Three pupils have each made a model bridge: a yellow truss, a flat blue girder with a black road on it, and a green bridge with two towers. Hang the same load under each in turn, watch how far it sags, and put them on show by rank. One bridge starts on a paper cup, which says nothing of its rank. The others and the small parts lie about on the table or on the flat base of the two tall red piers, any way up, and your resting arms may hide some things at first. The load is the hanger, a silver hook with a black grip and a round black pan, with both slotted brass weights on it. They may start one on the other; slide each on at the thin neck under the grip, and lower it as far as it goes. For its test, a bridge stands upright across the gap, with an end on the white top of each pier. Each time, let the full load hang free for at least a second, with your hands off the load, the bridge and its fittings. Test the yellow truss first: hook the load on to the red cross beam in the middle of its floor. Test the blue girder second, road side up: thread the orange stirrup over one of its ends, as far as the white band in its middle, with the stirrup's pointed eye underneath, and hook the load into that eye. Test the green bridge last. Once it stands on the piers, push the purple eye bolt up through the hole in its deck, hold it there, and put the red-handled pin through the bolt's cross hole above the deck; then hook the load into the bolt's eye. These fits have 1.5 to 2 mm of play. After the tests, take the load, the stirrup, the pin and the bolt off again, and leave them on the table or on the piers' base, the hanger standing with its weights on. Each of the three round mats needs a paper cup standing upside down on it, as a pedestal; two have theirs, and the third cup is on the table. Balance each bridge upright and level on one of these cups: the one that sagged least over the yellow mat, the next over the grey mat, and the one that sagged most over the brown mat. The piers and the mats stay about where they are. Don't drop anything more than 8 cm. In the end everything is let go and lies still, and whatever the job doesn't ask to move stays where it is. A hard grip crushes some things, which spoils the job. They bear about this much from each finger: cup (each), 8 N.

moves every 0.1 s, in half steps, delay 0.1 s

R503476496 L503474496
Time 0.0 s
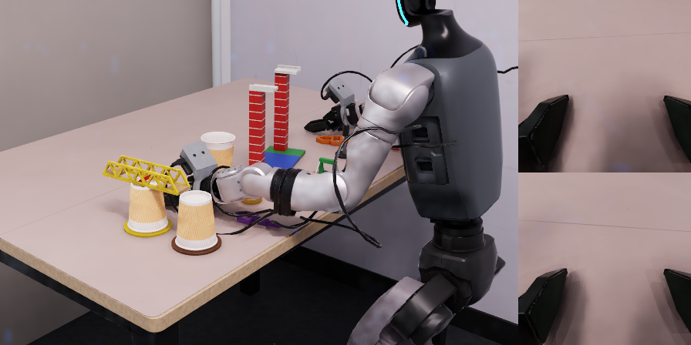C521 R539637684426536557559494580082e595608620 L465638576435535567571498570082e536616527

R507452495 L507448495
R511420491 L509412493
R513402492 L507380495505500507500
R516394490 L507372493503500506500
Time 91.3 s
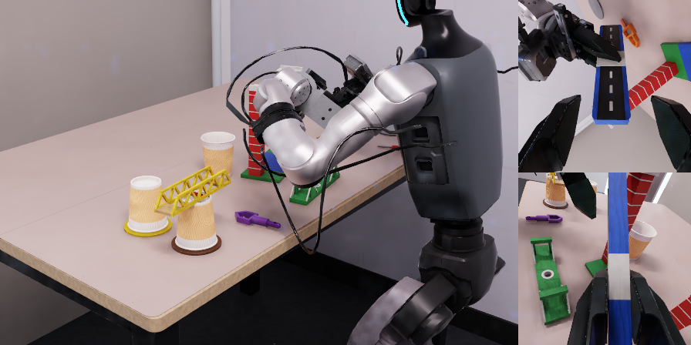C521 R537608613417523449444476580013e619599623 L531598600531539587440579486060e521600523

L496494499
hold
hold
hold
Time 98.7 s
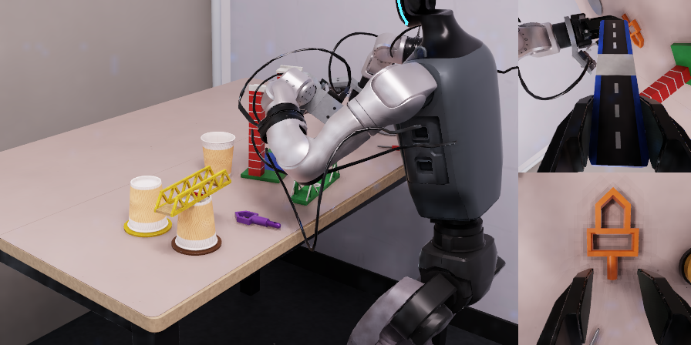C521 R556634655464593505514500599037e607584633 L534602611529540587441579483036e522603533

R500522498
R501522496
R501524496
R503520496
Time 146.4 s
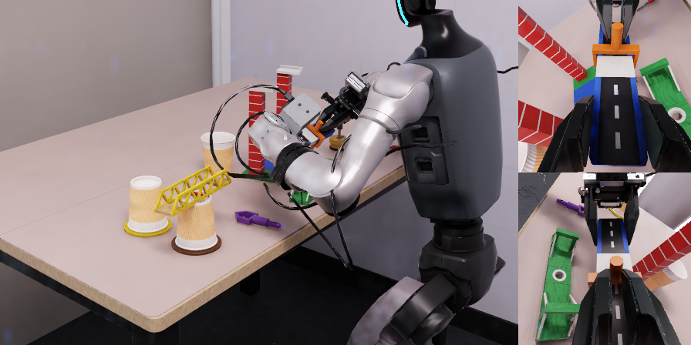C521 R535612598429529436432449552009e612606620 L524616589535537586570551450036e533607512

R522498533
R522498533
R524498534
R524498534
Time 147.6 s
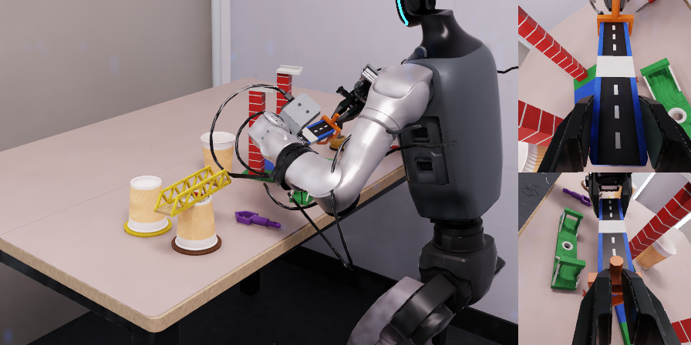C521 R544612611430529435431449552009e617603621 L524616589535537586570551450036e533607512

R512498518
R511498520
R511498520
R508498515
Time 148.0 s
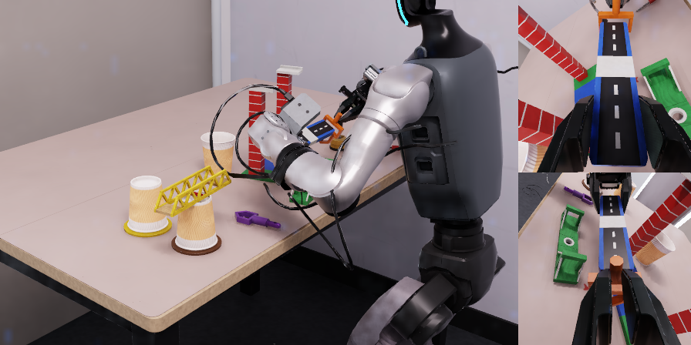C521 R546612613430529435431449552009e617603621 L524616589535537586570551450036e533607512

R505496509
R503496506
R503496506
R503496505
R501498504
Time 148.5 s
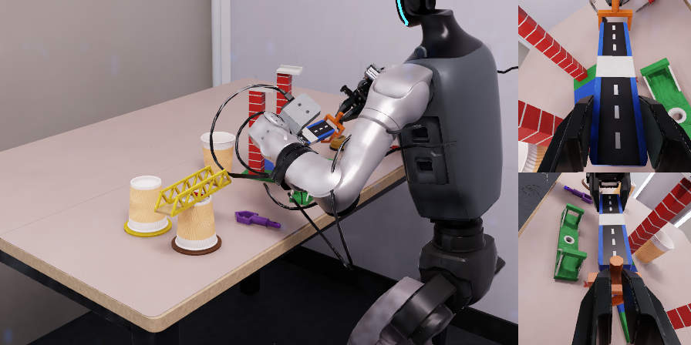C521 R546612614430529435431449552009e618602621 L524616589535537586570551450036e533607512

R501498504
hold
hold
hold
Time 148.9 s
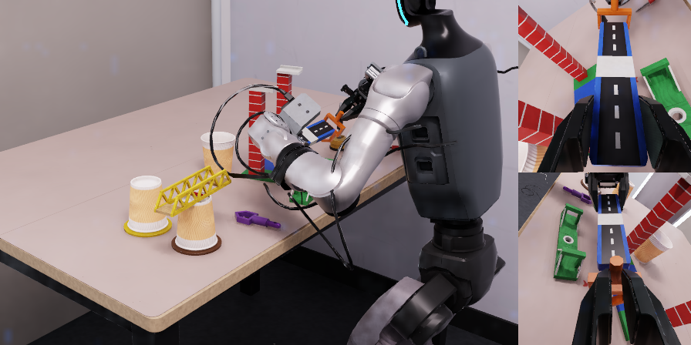C521 R546612615429528435432449553009e618602621 L524616589535537586570551450036e533607512

hold
R510496497510496499492
R521492497518494499492
R536490489535486497492
R542490486545482496492
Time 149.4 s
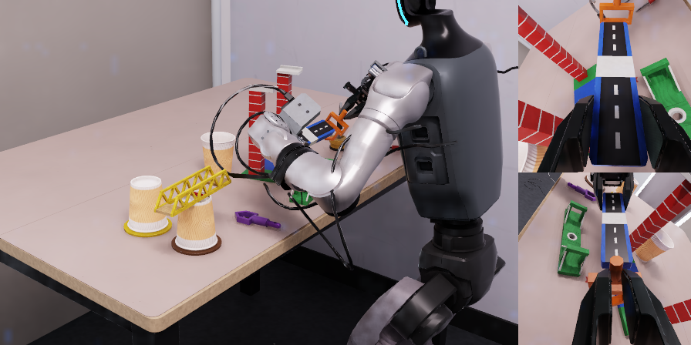C521 R549611615431533436430447548009e620600621 L524616589535537586570551450036e533607512

R545502482555476498492
R543512480559472500492
R539524479560468502492
R535532479560466502492
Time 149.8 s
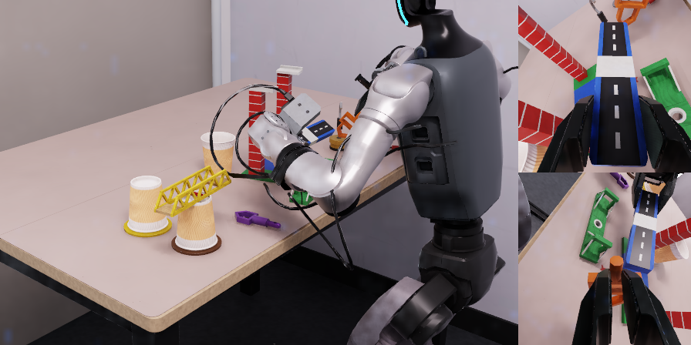C521 R557612611441553440424438519009e625595622 L524616589535537586570551450036e533607512

R531542482560462502492
R531548482560460502492
R532552488564456503492
R532554488566452503492
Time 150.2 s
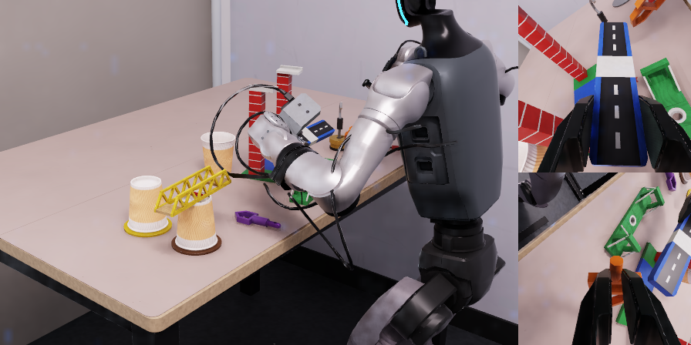C521 R562618608452572450426436479009e626594621 L524616589535537586570551450036e533607512

R529550496568450501492
R526546502569448499492
R517538510567448499492
R510532518564450501492
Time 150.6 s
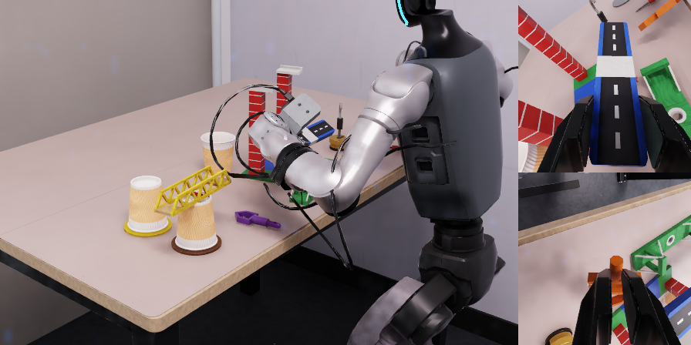C521 R567625608462587470441452435009e625595622 L524616589535537586570551450036e533607512

R494530527563450501492e469492522
R481530534561452500492e458494526
R463534535552456501492
R451538532544462500492
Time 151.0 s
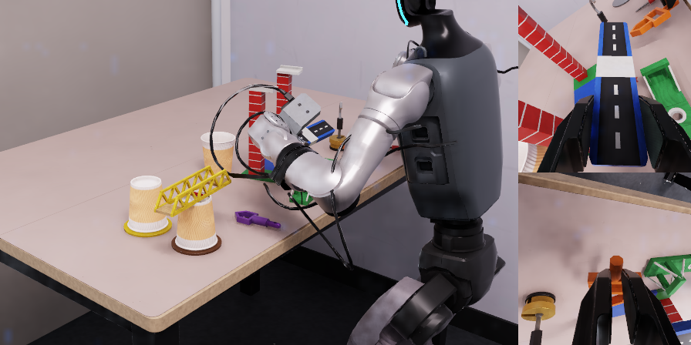C521 R564629613465593494466481408009e619595625 L524616589535537586570551450036e533607512

R458538526531474498492
R473538520523484497492
R490536511510494497492
R495532507506498499492
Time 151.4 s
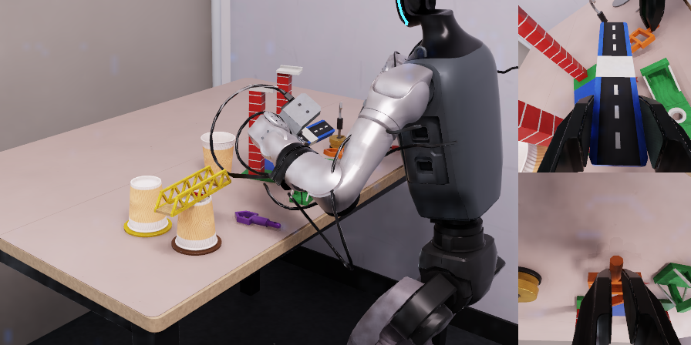C521 R557634616464593504481496402009e611599626 L524616589535537586570551450036e533607512

R499528506e503504496
R497526506e504500499
R499518506
R498512500
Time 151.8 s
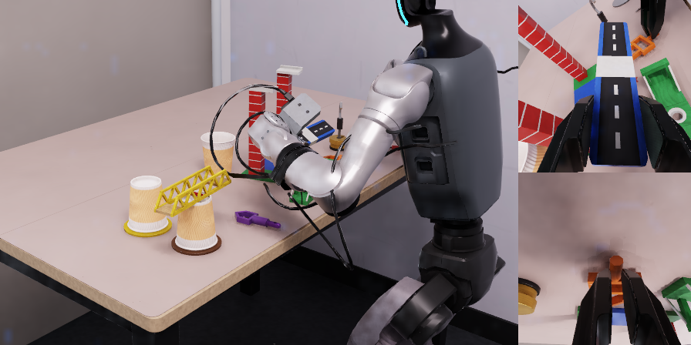C521 R557638617464593505481498402009e611600625 L524616589535537586570551450036e533607512

R498506498500500500522
R500504498502500498522
R498504498500500500517
hold
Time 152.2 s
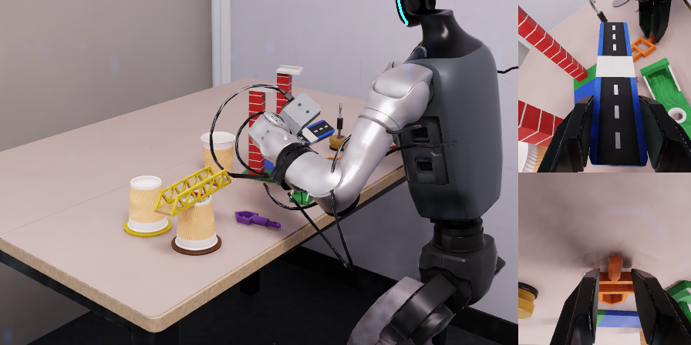C521 R557639617464593505481498402027e611601625 L524616589535537586570551450036e533607512

hold
hold
hold
hold
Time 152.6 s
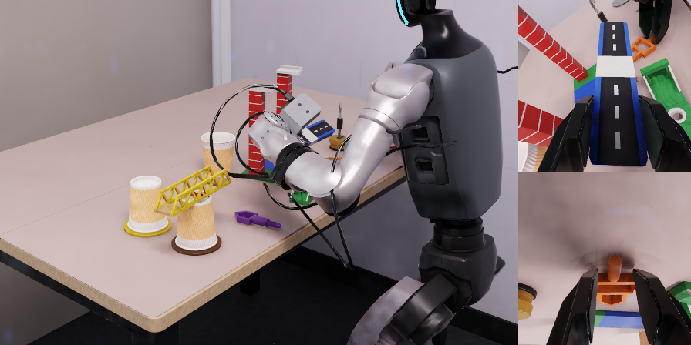C521 R556639617464593505481498402029e611601625 L524616589535537586570551450036e533607512

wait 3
R504484501 L509478495509492505490
R506468499 L516456490521482511490
R507454495 L512414484540466516490
R505452491 L501384482556454520490
R507456491 L474366480562446517490
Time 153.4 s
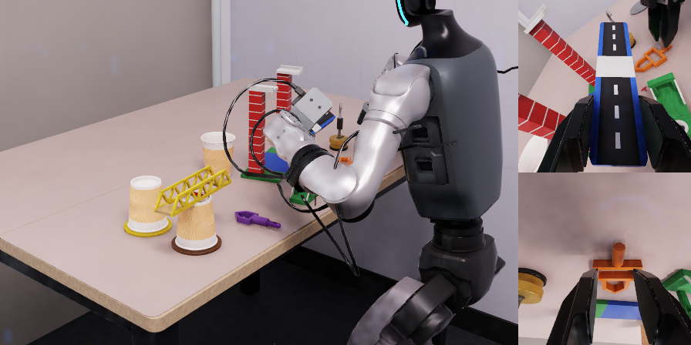C521 R557634618464593507481500402029e611596627 L526608587521525595574560468036e539608506

R507460491492502497500 L452362479563444513490
R509470493477516495509 L427376476558442502490
R511480495461532491509 L415392470558442492490
R508482501447546491514 L402412466555442481490
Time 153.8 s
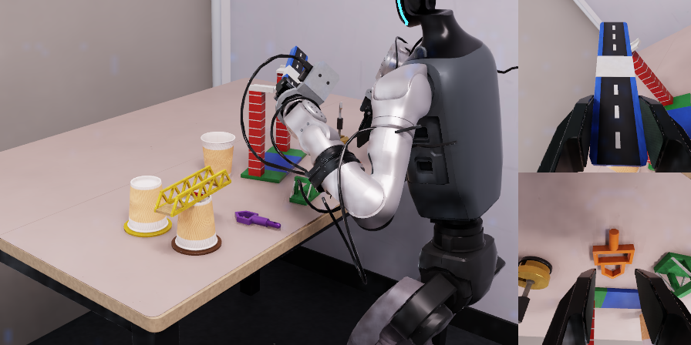C521 R559628617466594502476494403035e612590630 L517585583486488598572567518036e546611505

R506478503441552490510 L394426463552442475490
R505476505437554489515 L389452458547440468490
R505476505437556489510 L389470456543438464490
R505476505437556489514 L393494455540438459490e478514556
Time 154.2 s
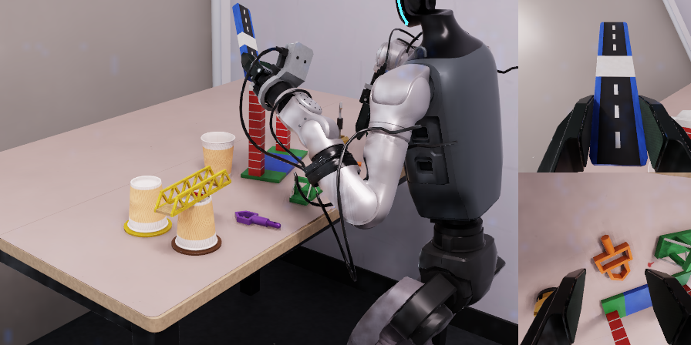C521 R561625618471594481448468421052e615586630 L498572576449463578565543563036e544616514

R505474505437556489510 L401508458536438459490e473510563
R503474505437556489515 L409530461533438454490
R503474506437556489510 L412544462529438452490
R503472506437556489514 L424560463523436451490
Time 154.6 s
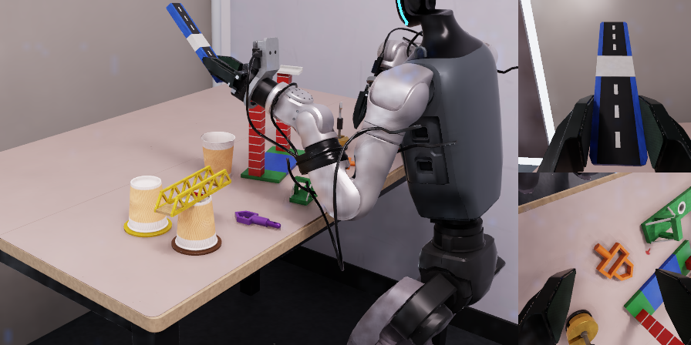C521 R562622619468585458424451458069e619582630 L481571568416464542541509591036e540618526

R503472508439556491510 L433568462521436450490
R503470510439556489506 L446578468517436448490
R500470512439556491500 L454580469513436447490
R498470512443552492500 L464586467509436447490
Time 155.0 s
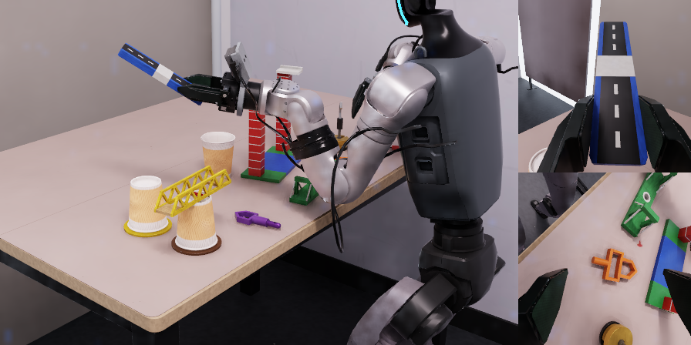C521 R564619620457570442413450504080e622580629 L469583560400490501502486599036e539617543

R500474512449548491500 L472588466507436447490
R498476512460538494500 L481590465505438448490
R497480510470530496500 L485590464503438448490
R495486507484516500500 L487580462500444456490
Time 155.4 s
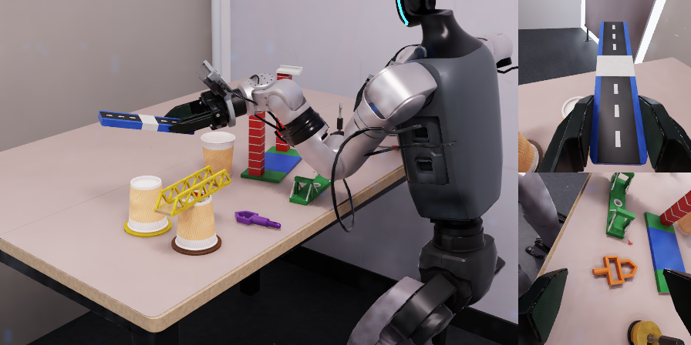C521 R565616621446556437416461539081e625578627 L464599553411525463459486590036e538612556

R495490505492508501500 L489568466497452463490
R497494504 L491544477495466477490
R497494504 L492522485496478487490
R499494504 L494500499496490497490
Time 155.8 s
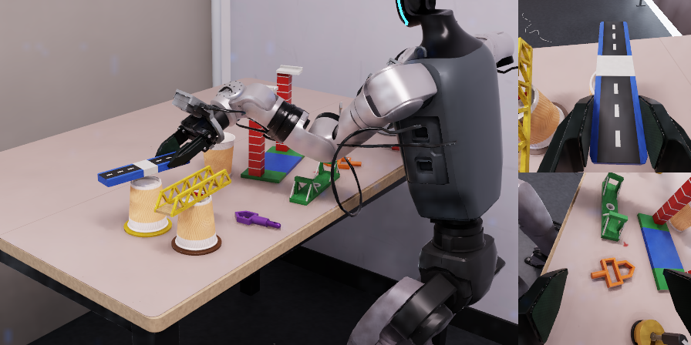C521 R564615622443553437418464544081e625577627 L463612546431544442434497575036e534606560

R499496504 L493484505
R499496504 L494476511495504507490
L494472511495504509490
L494472513495504509490
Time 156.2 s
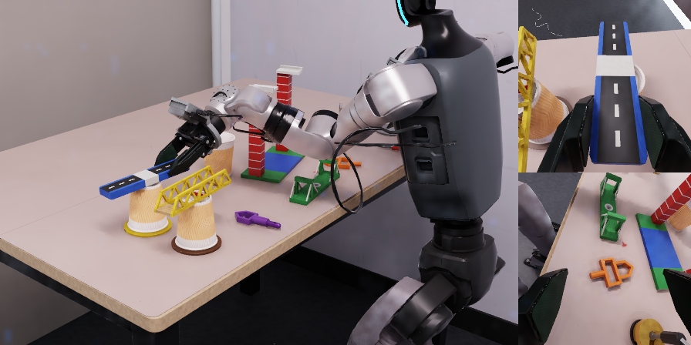C521 R564614622442552437418464545081e625577627 L463615544437547438430500571036e533605560

L494474513495504507490
L494478511497504508490
L497484508
L497490504
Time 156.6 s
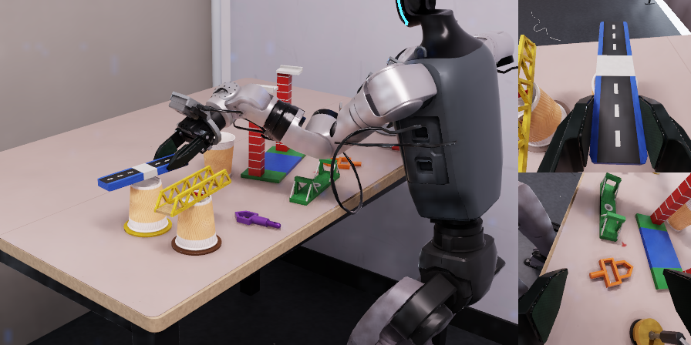C521 R564614622442552437418464545081e625577627 L463613546435544438431500572036e533605561

L500496502
hold
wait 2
L500506500
L502512500500500502490
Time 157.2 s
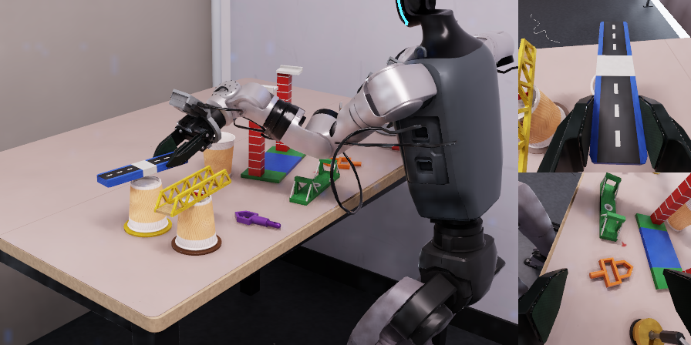C521 R564614622442552437418464545081e625577627 L462612546434543438431499572036e533605561

L502518500499500504490
L504520501
L502518500
L502520500
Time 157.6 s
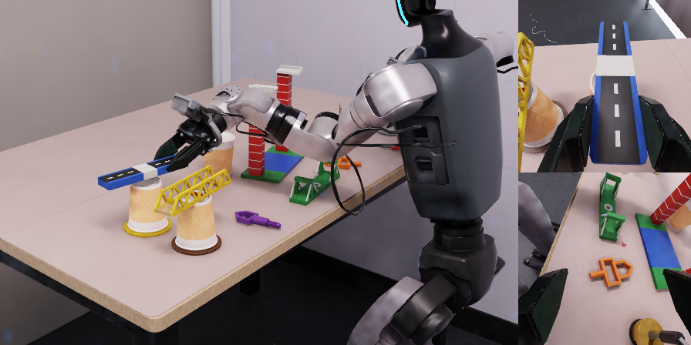C521 R564614622442552437419464545081e625577627 L463614546433542438431497572036e534606560

L502518498
L502514498
L500508498
L500508500500500498522
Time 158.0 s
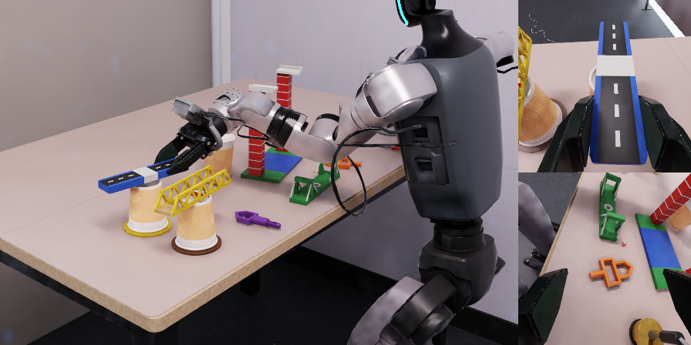C521 R564614622442552437419464545081e625577627 L463615546433542438431497572036e534606560

L502508498498500498522
L502506498500500498515
L502506498
L500504498
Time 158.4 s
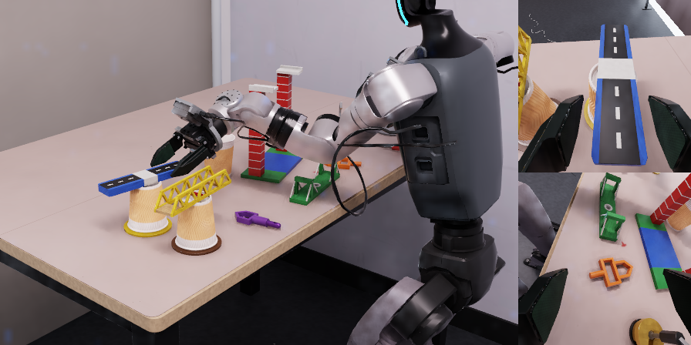C521 R564614622442552437419464545081e625577627 L463616546433542438431497572056e534607560

L500504500
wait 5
L509488507
L518474515
L524460519
L523452523
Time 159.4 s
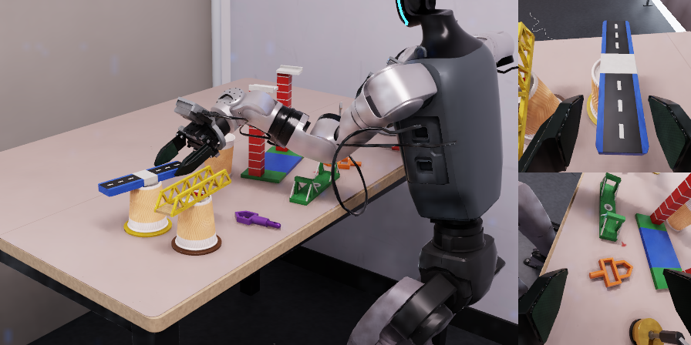C521 R564614622442552437419464545081e625577627 L465615547434543439431498573056e535607561

L520452517497504506500
L516452514497506508500
L503446506494520513500
L494442501494532517500
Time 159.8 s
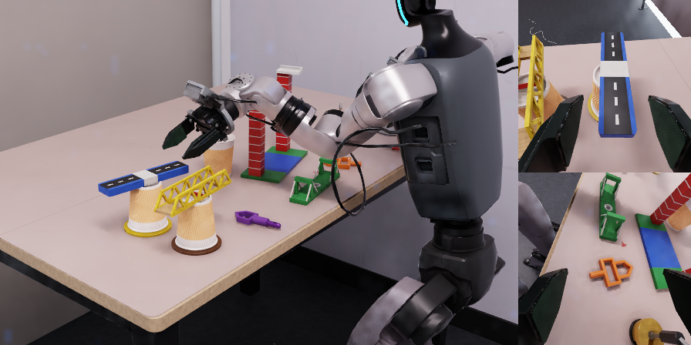C521 R564614622442552437419464545081e625577627 L468608550431542441434497575056e536606563

L484428500492552527500e496520473
L477420503496566532500e482522455
L481418509494576531500
L484418516494580531500
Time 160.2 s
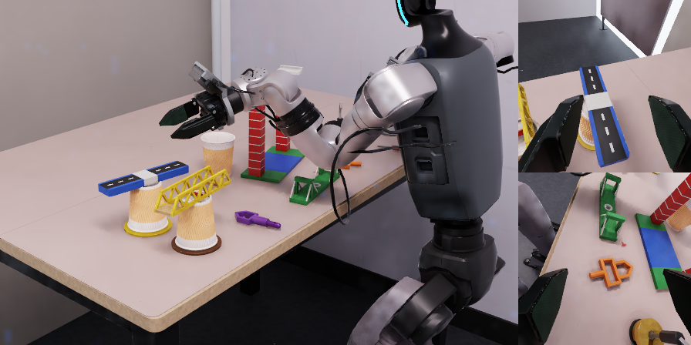C521 R564614622442552437419464545081e625577627 L464596549411527463459492591056e535609557

L497432536492586525500
L507442539493586523500
L524456542489584519500
L536462545488584516500
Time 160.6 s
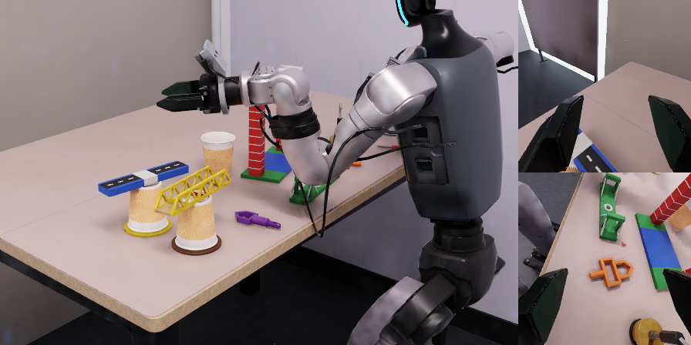C521 R564614622442552437419464545081e625577627 L463584553401511509509496600056e528610542

L554474550486584512500
L566482552485584508500
L582496552483582504500
L592502551483582504500
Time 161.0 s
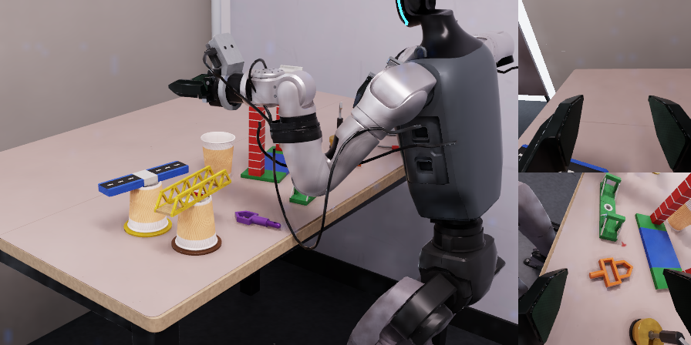C521 R564614622442552437419464545081e625577627 L472580562418509556557508582056e527608526

L604520549482580499505e523482418
L611526546482578498505e525480425
L614538540483576494500
L612544536485572492500
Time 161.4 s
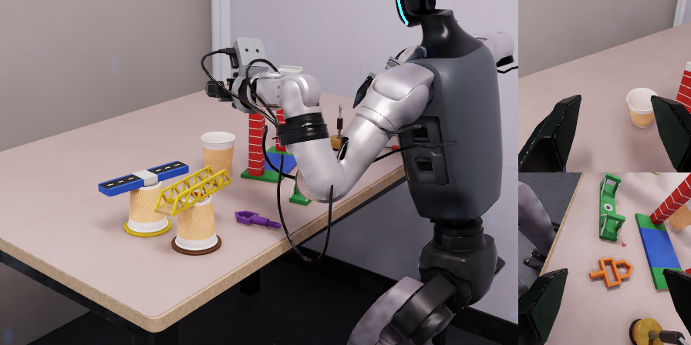C521 R564614622442552437419464545081e625577627 L488585571449519584586515548060e529605513

L609558527483566492500
L606564523483562492500
L597576514483558492500
L588584508485554494500
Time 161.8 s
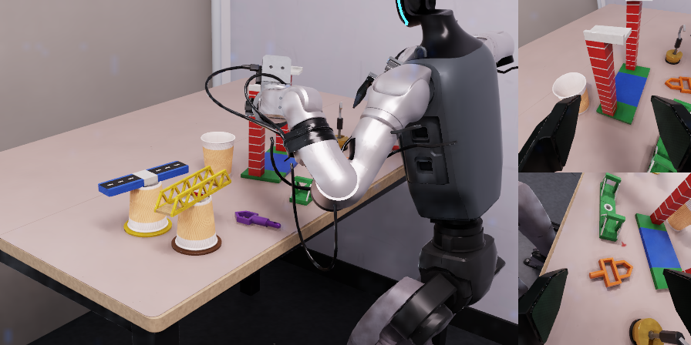C521 R564614622442552437419464545081e625577627 L512598578497533594600509500060e535604506

L574596502487550494500
L563606499486548496500
L542610492488542496500
L526610487490536499500
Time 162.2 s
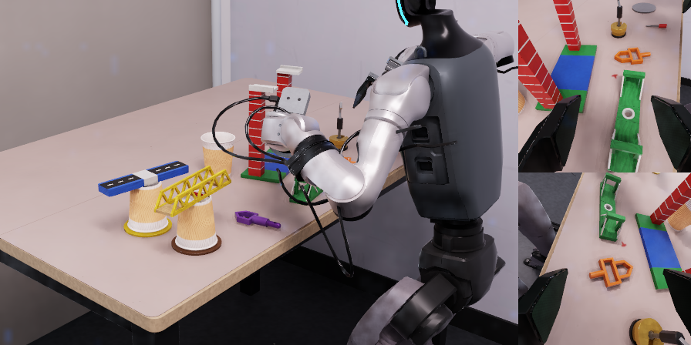C521 R564614622442552437419464545081e625577627 L526616579529540587595502468060e539606504

L508590487492524501500
L499568490495516503500
L491534493497506504500
L489512494
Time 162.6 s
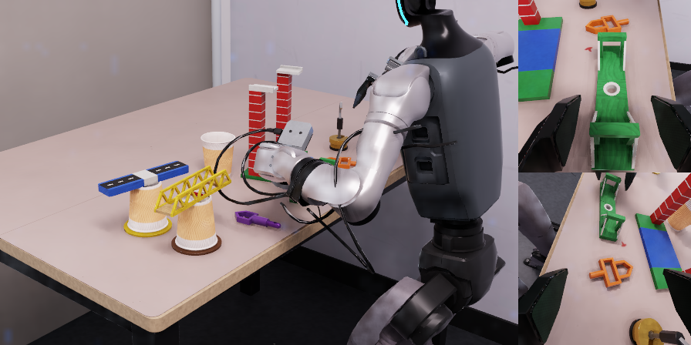C521 R564614622442552437419464545081e625577627 L530631578543544579588499453060e539609507

L488498496
L486496496501496504500
L486496496501496504500
L486494496503496505500
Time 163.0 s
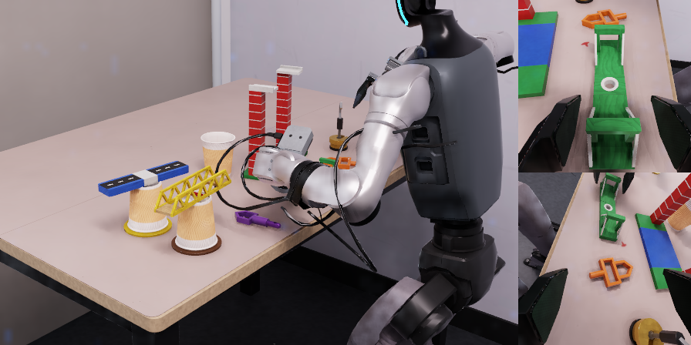C521 R564614622442552437419464545081e625577627 L530632578544544578587499451060e540609507

L486496496
L492498497
L496500499
hold
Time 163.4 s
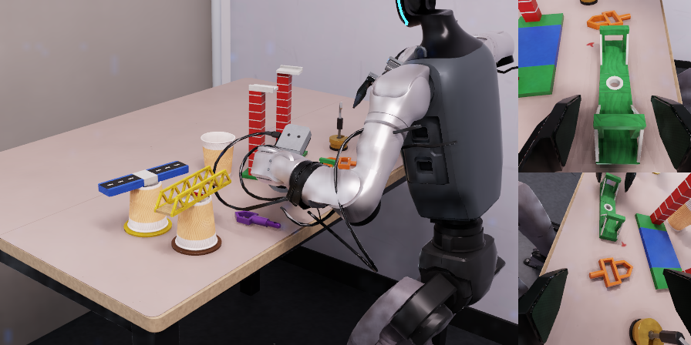C521 R564614622442552437419464545081e625577627 L529631577542544579588501453060e540609507

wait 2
L505512507
L510522514500498498500
L512524514
L512522514
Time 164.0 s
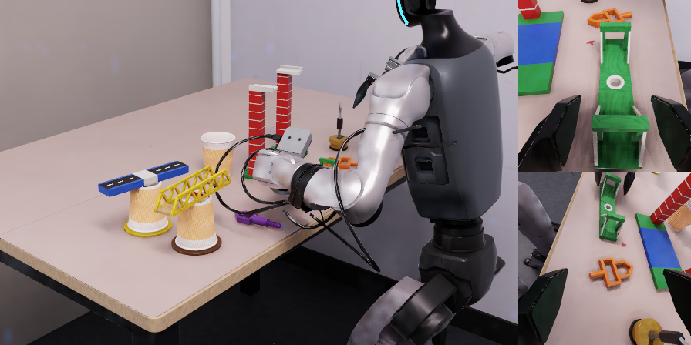C521 R564614622442552437419464545081e625577627 L529633578542543580589501454060e540610508

L510518514
L510516514
L507512511
L507512509
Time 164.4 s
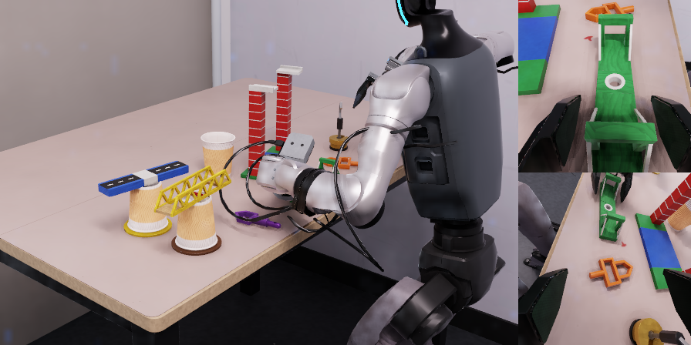C521 R564614622442552437419464545081e625577627 L530636580541544580589500454060e541611509

L507512511
L509514511
L509510511
L507506507500502500464
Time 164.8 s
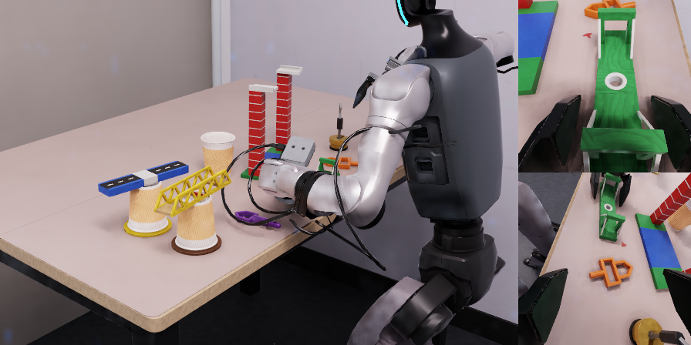C521 R564614622442552437419464545081e625577627 L531638581541543580589500454060e541612510

L505500505500502500464
L504500503500502500476
L504498503500502500489
L504498503500502500489
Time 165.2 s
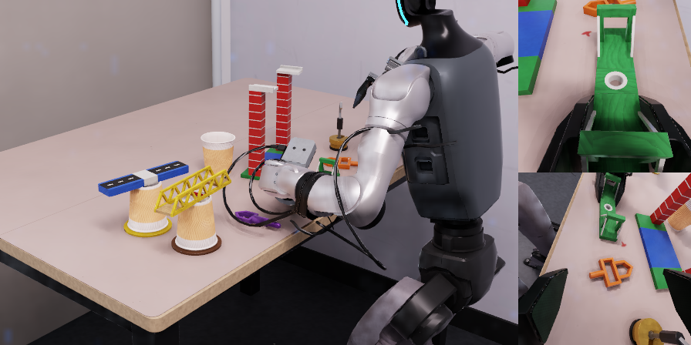C521 R564614622442552437419464545081e625577627 L531639582541544580589500454036e542613510

L502500502500502500489
hold
hold
hold
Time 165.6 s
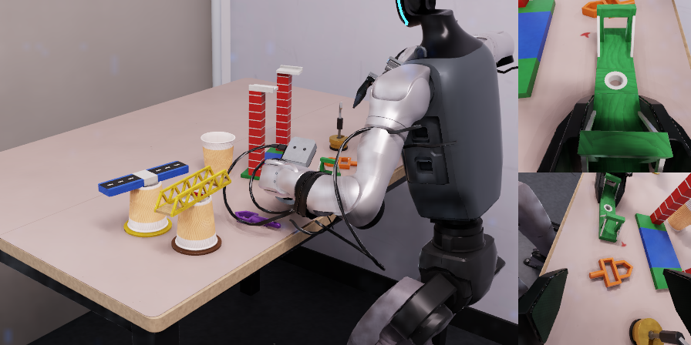C521 R564614622442552437419464545081e625577627 L532639582542544579588500453036e541613511

hold
L500484500
L500468500
L500450500
L500442502
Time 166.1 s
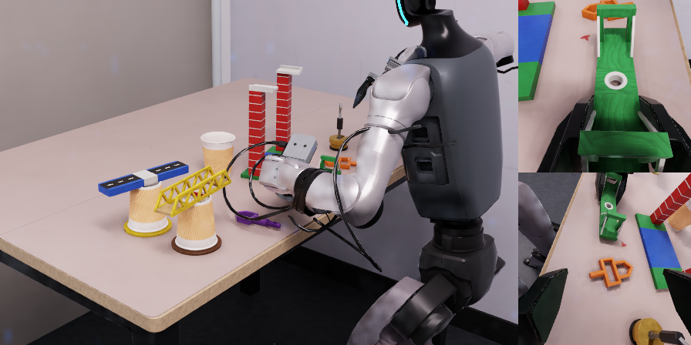C521 R564614622442552437419464545081e625577627 L532637582542545579588500453036e540612510

L501420504
L503400508504500499490
L502382512
L500378516503502496490
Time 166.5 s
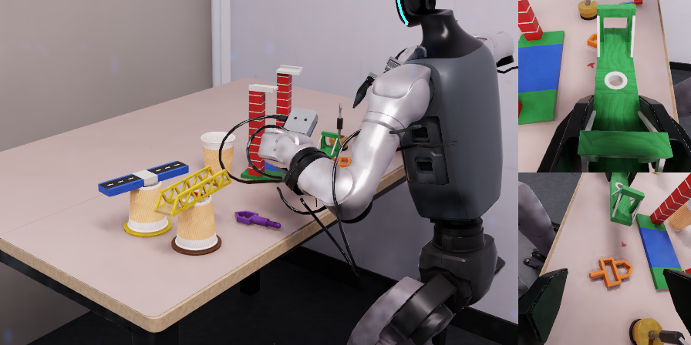C521 R564614622442552437419464545081e625577627 L532623583542544579588502452036e536608510

L497378520
L497384522
L492390531499496494490
L485396538497494494490
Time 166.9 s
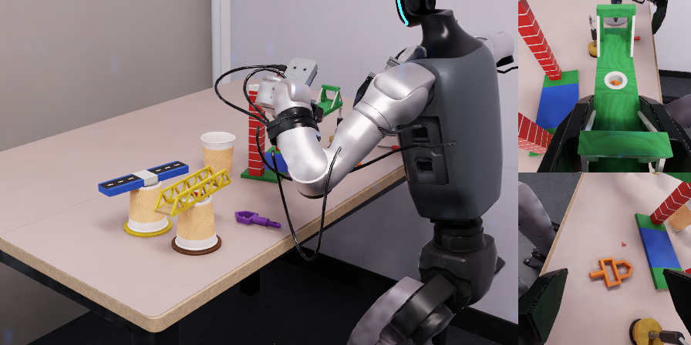C521 R564614622442552437419464545081e625577627 L531600589543542580587504451036e524601518

L471412548495492493490
L464430556493490491490
L450460566493486491490
L440478570493484493490
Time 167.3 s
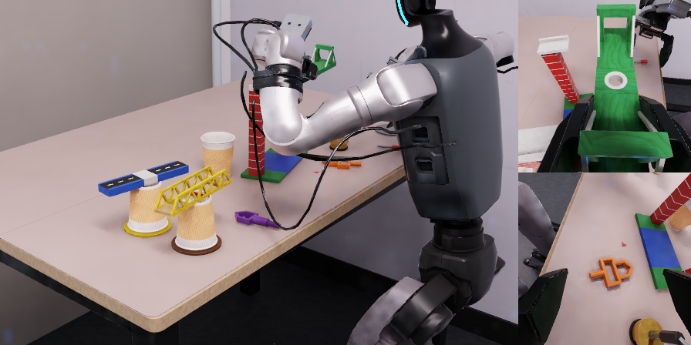C521 R564614622442552437419464545081e625577627 L527583598542542581588504452036e515590531

L429506573493480495490
L430518571494480497490
L444524557496484499490
L454518542500488502490
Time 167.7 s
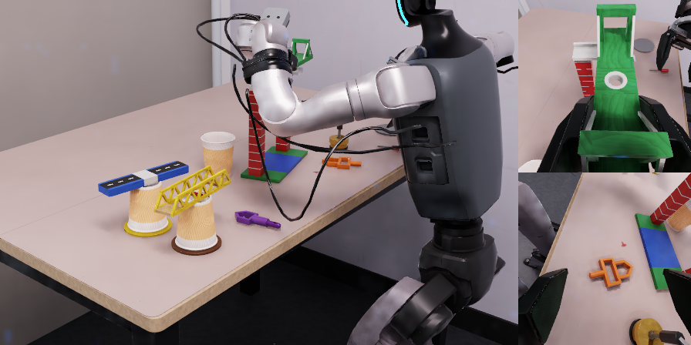C521 R564614622442552437419464545081e625577627 L519584608537544582591499460036e514585539

L471508522502492502490
L484498510
L494490503
L495490503
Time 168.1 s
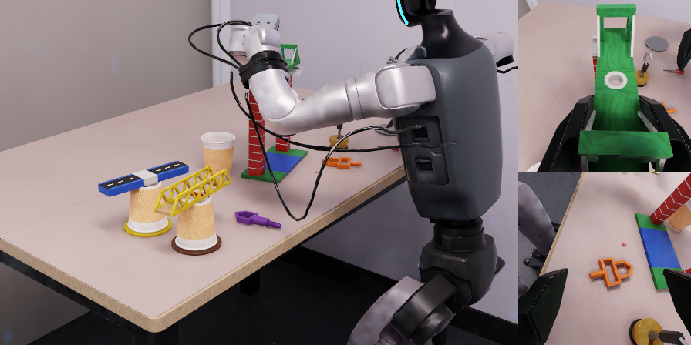C521 R564614622442552437419464545081e625577627 L513587613533545583593498464036e514585542

L495490503
L495490503
L498490502
L498492502
L498494500
